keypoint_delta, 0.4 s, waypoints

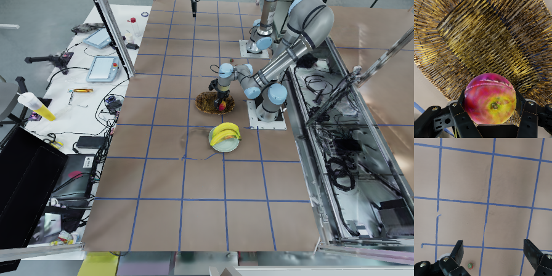R -66 665 1348, -1 100 7, -12 -7 99, 88. L 133 977 797, 0 100 0, 64 0 77, 69. Camera 1030, 3 88 48, 100 -4 0

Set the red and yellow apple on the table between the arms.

L499469500474499469525499530
